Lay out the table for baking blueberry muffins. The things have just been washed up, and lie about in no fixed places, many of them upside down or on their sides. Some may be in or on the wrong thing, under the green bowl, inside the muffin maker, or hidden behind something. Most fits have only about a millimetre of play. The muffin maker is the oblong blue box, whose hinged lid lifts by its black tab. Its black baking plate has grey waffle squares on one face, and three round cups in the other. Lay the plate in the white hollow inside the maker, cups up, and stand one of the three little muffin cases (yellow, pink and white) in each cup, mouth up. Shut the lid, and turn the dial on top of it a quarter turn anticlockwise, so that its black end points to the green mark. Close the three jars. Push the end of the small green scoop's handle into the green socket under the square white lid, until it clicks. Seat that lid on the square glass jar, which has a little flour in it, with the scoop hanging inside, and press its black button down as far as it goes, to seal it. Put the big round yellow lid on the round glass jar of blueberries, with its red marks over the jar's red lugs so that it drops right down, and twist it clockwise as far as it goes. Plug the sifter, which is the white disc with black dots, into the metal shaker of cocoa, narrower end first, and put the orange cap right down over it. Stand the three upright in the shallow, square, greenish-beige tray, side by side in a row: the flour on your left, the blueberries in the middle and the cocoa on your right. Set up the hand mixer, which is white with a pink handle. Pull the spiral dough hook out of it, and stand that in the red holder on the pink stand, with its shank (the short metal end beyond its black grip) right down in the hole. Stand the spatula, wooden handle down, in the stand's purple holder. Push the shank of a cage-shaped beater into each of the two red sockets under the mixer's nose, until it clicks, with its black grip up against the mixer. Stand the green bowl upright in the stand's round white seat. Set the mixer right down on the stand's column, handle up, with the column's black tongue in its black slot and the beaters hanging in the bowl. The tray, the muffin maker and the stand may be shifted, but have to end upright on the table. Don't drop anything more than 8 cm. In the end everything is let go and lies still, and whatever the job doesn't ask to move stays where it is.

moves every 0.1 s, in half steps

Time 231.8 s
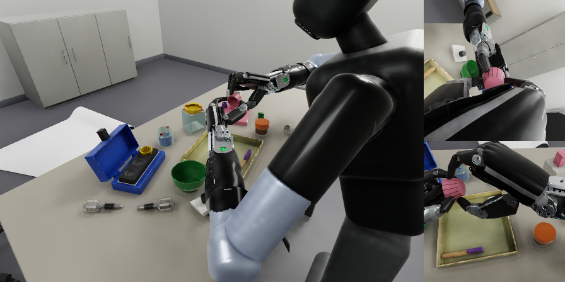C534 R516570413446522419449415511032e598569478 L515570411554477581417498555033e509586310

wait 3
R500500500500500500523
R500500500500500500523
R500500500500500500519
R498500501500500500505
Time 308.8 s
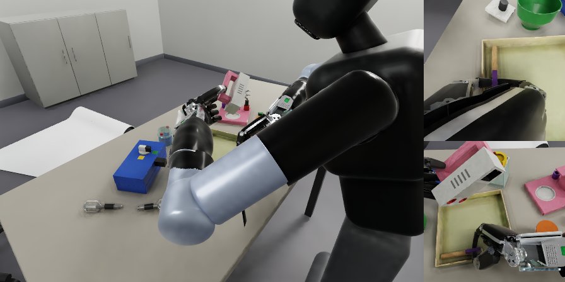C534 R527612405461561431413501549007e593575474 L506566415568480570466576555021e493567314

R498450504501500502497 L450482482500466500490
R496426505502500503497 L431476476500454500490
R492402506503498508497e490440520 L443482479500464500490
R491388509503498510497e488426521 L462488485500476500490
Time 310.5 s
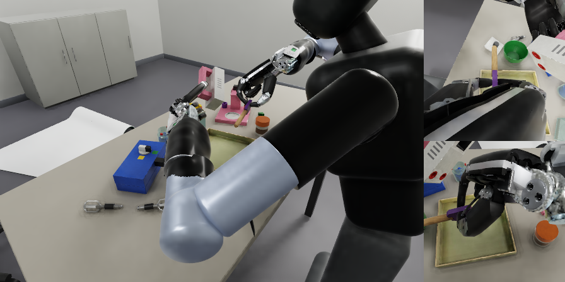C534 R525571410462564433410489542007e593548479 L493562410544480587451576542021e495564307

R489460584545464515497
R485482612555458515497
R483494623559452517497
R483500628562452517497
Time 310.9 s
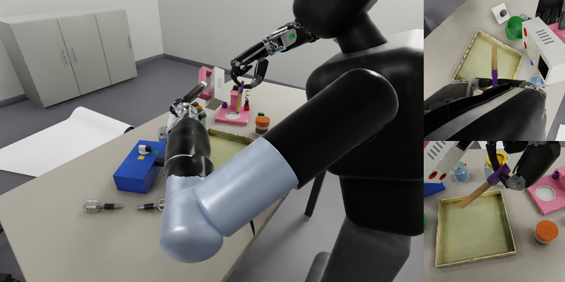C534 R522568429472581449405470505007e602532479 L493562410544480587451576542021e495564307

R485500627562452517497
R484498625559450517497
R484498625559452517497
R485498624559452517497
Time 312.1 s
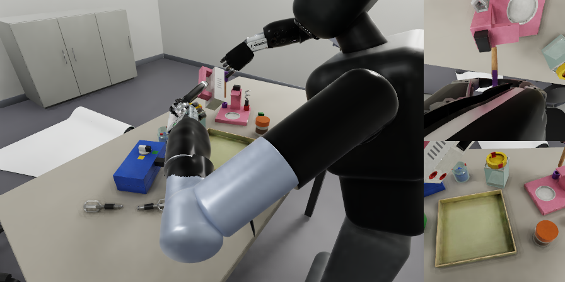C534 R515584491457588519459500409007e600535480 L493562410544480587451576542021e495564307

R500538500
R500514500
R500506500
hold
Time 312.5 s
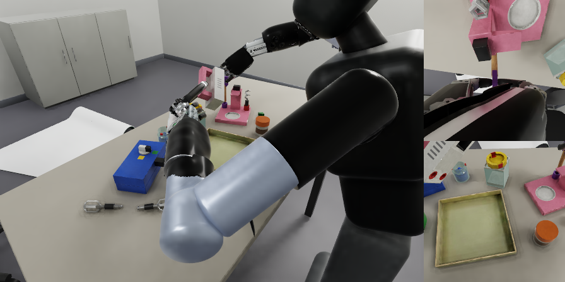C534 R515587491457588519459500409007e599536480 L493562410544480587451576542021e495564307

hold
R502504499
R503506500501500502497
R503508500
R503508500
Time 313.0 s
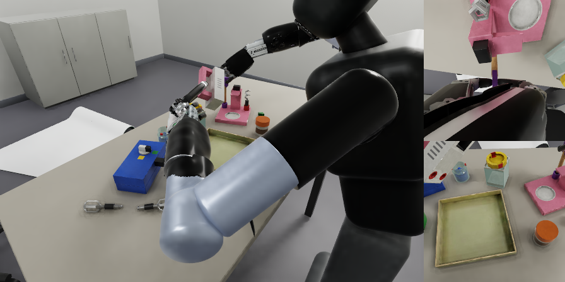C534 R515588491456588520459500409007e599536480 L493562410544480587451576542021e495564307

R502508499500500503497
R502508499
R503508500
R502508499
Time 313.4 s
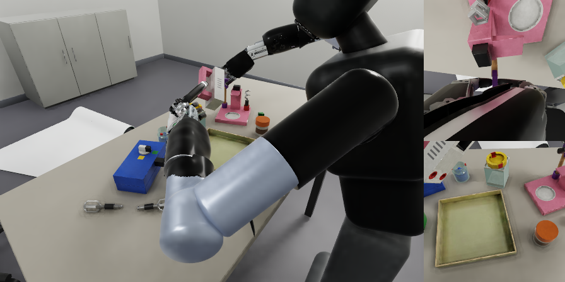C534 R515589491455587520459499409007e600537480 L493562410544480587451576542021e495564307

R502510499
R502510499
R502508499
R500508500
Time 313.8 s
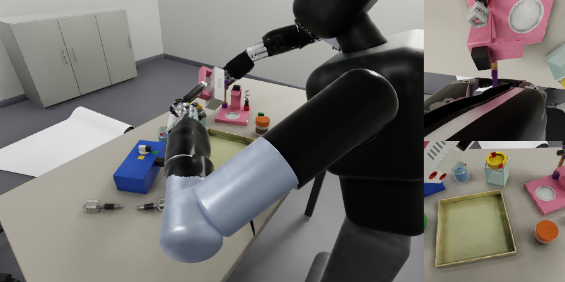C534 R515591491455587520459499409007e600538480 L493562410544480587451576542021e495564307

R500510500
R500510500
R502510499
R502508499
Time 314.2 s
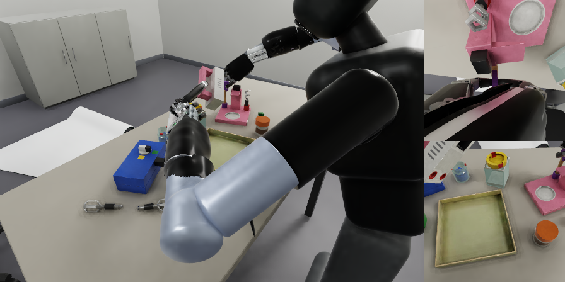C534 R515592491455587520459499409007e599538480 L493562410544480587451576542021e495564307

R500508500
R500510500
R500510500
R500510500
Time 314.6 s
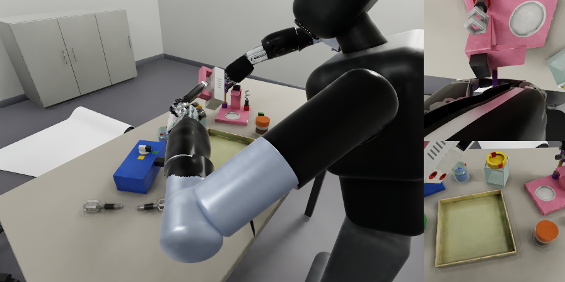C534 R515594491455587520459499409007e599539480 L493562410544480587451576542021e495564307

R500510500
R500508500
R500506500
R500504500
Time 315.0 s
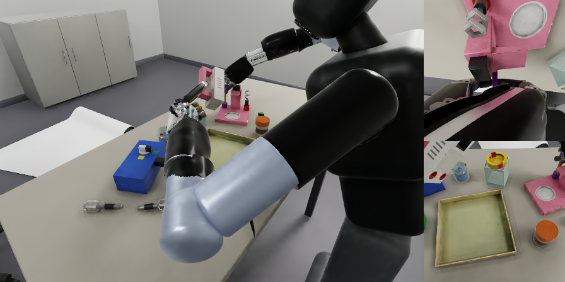C534 R515595491455587520459499409007e598539480 L493562410544480587451576542021e495564307

R502506499
R500500500
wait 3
R500500500500500500522
R500500500500500500522
R500500500500500500514
R500500500500500500505
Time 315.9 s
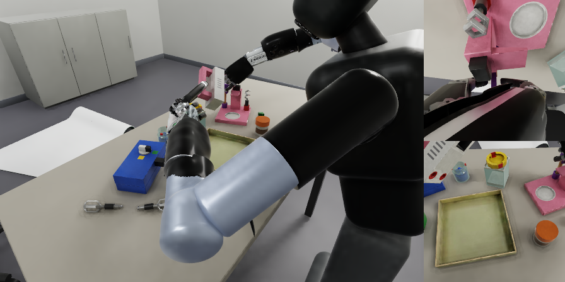C534 R515595491455587520459499409019e598539480 L493562410544480587451576542021e495564307

hold
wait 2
R503492498 L500500500500496510490
R508486497 L500502500498494521490
R515470494 L500504500497488544490
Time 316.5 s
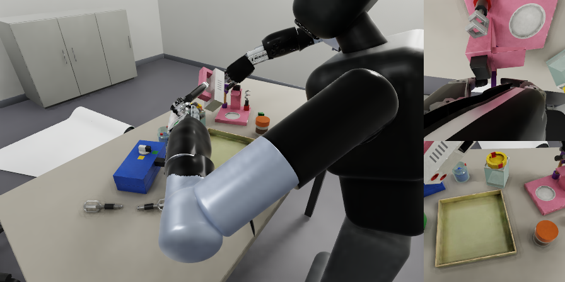C534 R516593490455587520459500409019e600538480 L493562410543486589440569539021e495563307

R520458490 L500504500496482562490
R513450471491506504500 L502504499496480570490
R507450451480512507500 L502504499495480572490
R490452421466518507519 L503504500495480572490
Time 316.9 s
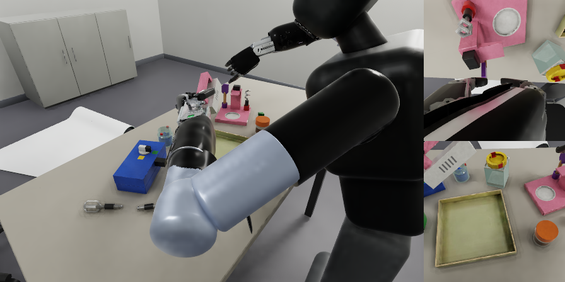C534 R518583482454588513453488413023e605535480 L493564410529509595408529525021e494558306

R478454400455524510519 L503504500495480572490
R472456389452526512510 L503504500495480572490
R473458387451528511500 L502504499494480573490
R473458387448526510500 L502504499494480573490e500514510
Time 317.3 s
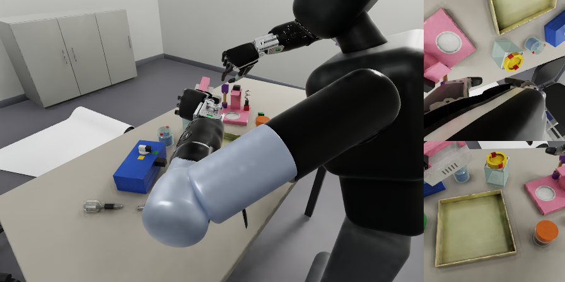C534 R512574460447584492439455435035e604536480 L493565410504523597404475510021e492556307

R472458385448526510500e475530503 L501504502495478572490e503526510
R474460385450526509500e466536500 L501506502496478567490
R476460384448526510500 L503506500495482565490
R473460387451526511500 L500504500496488550490e505522506
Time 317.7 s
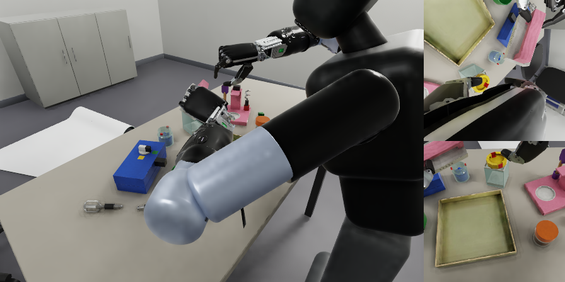C534 R506565436436573474433431472035e596542480 L493566410478521595426432498021e492559309

R473462387451524511500 L498504501498492531490e511532502
R472476407461518508500 L497504500498494511490
R471492429474512504500
R476504460487506502500
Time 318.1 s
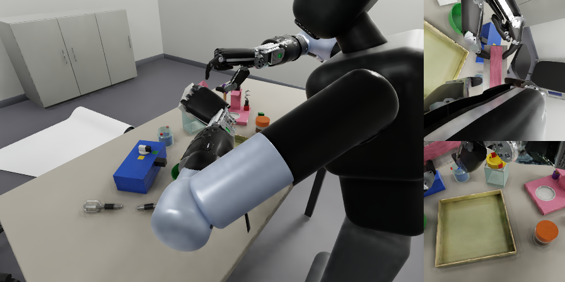C534 R500561419429562466435424498035e584549476 L493567410473520594433426497021e493563310

R484510482 Le514528495
R492506496 Le514528495
R497502500
hold
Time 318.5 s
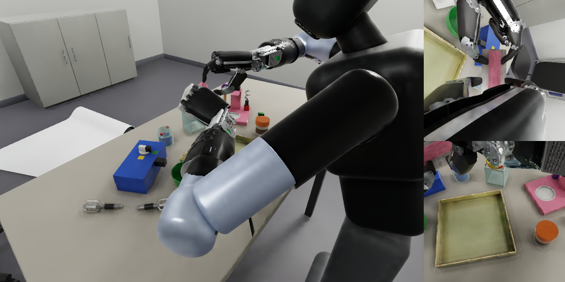C534 R499562418429562466435424499035e581550475 L493567410473520594433426497021e495565309

hold
hold
hold
hold
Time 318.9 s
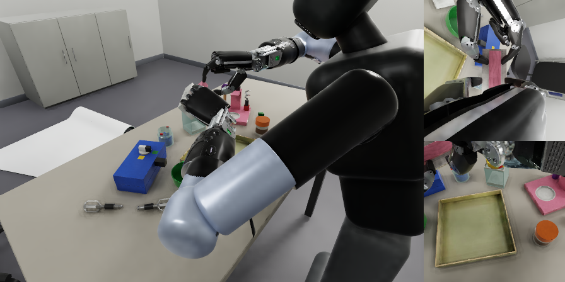C534 R498562418429562466435424499035e581550475 L493566410473520594433426497021e495566309

hold
hold
hold
R497504500
R496506498
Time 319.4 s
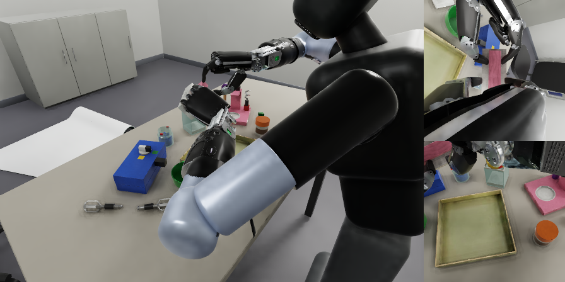C534 R498562418429561466435424499035e581550475 L493566410473520594433426497021e495566309

R488510494499502498500
R483514490
R482516488500502497500
R483516490502504496500
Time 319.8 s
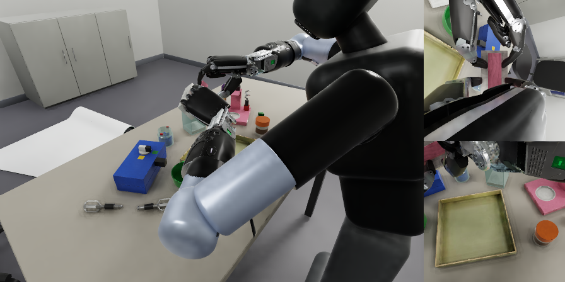C534 R495565416429562467434425500035e577551473 L493566410473520594433426497021e495566309

R487510492
R491506494
R496504498500500500462
R499502498500500500462
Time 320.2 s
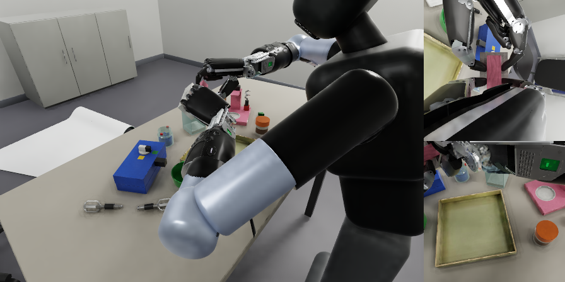C534 R493566415429563468433425501021e575552472 L493566410473520594433426497021e495566309

R500500500499500498483
R500500500499500498483
R500500500500500500483
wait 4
L500500500501500502523
L500500500501500502523
L500500500500500500515
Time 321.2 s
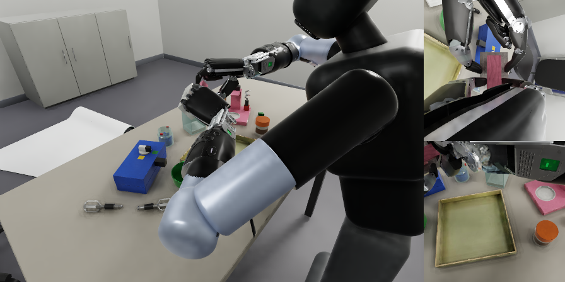C534 R493566415429563468433425501021e575552472 L493566410473520594433425497034e495566309

L500502500500500500505
hold
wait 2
L501498492
L504496482
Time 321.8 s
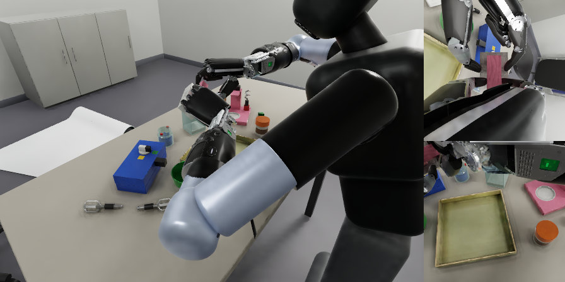C534 R493566415429563468433425501021e575552472 L493566409473520594434425497035e496565307

L509494464
L512492452497500500500e531502448
L489508444484506502500e530474436
L467526440471512504500
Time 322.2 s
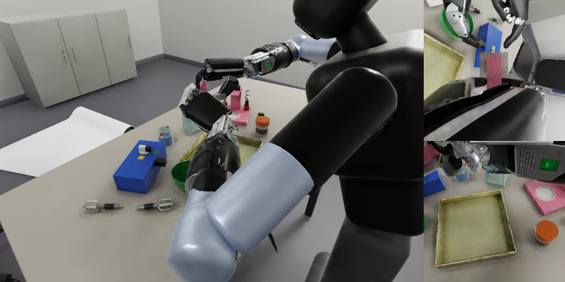C534 R493566415429563468433425501021e575552472 L492567399477526594434425505035e499560298

L436544438453520509500
L411560438441524513500
L400564436437524516500
L401566438434526515500
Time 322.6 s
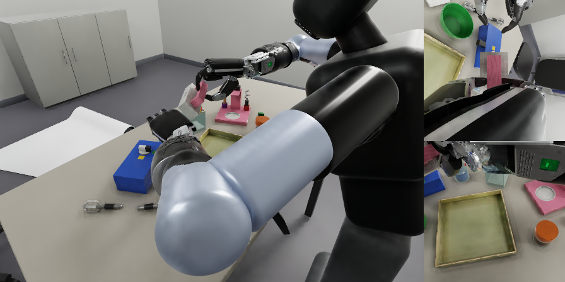C534 R493566415429563468433425501021e575552472 L478578387489558581444429543035e499541292

L400564439434526515500
L400562439439526514500
L401562441439528514500
L402562442438526513500
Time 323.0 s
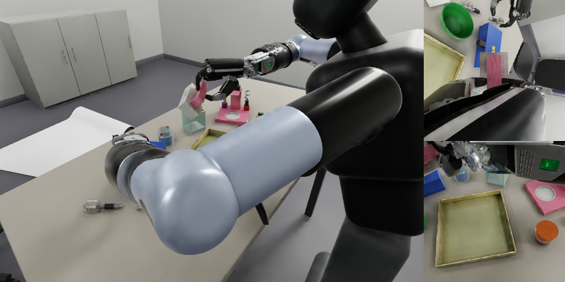C534 R493566415429563468433425501021e575552472 L455595372495591541467460586035e495542298

L403562444439526514500
L403562444439526514500
L421558458451520511500
L439556470464516508500e482542560
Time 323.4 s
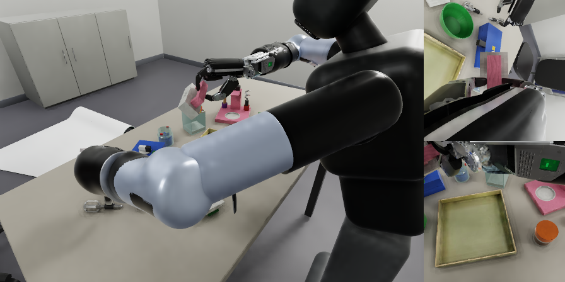C534 R493566415429563468433425501021e575552472 L437608361490600502486496599035e489549310

L467540485481508504500
L486524498
L496508501
L498502501
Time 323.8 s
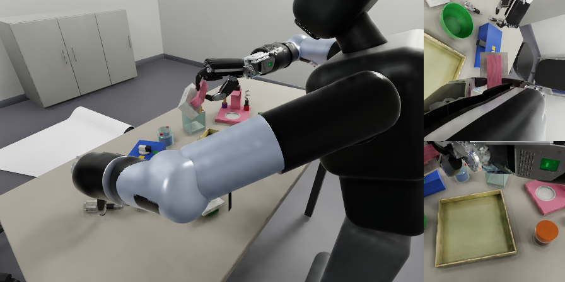C534 R493566415429563468433425501021e575552472 L434613360490599497488501599035e488553314

hold
hold
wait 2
L500504500
L500510500
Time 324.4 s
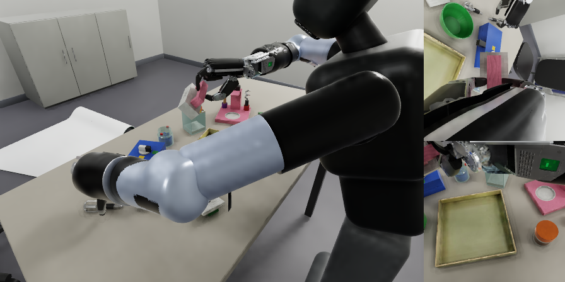C534 R493566415429563468433425501021e575552472 L434613360489599498488501599035e488554315

L499518498
L496524498498502501500
L499520498
L500514500
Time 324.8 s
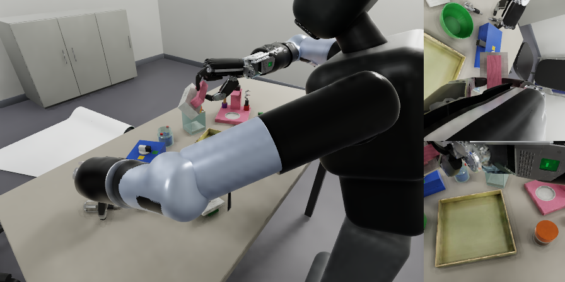C534 R493566415429563468433425501021e575552472 L433617360489599497489502599035e488555316

L497506500500500500463
L500506500500498500463
L500502497500500500491
L500502497500500500491
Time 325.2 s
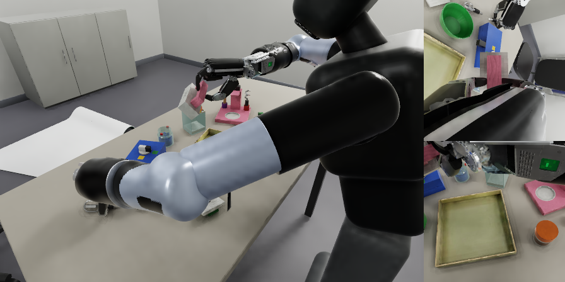C534 R493566415429563468433425501021e576552472 L433617360489599498489501599013e488556317

L500502497500500500491
hold
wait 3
R511500512496496505490 L500492500
R523500525493492510490 L500482500
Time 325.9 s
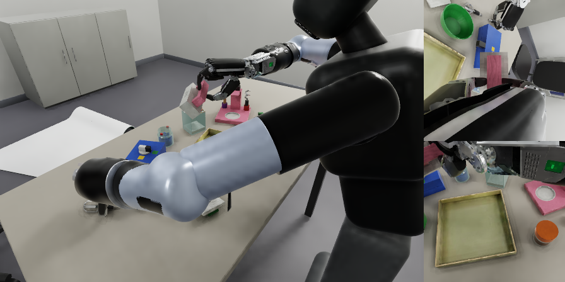C534 R495566416428560465435424500021e579553474 L433617359489599497489502599013e488555316

R547498552488486521490 L505454506503500498491
R566496571482480530490 L509432513508498497491
R571500582481480531490 L517406527519498496491
R571500582481480531490 L527390537527498493491
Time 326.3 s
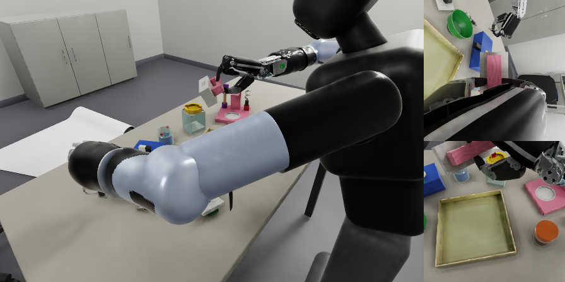C534 R508565430424538447454411502021e598557480 L437601363493600507487492599013e489548310

R552502561486486522490 L531384539530496491491
R534502540492492513490 L535380542532496489491
R516500518496496508490 L539390548532496489491
R504500509 L544400555533496491491
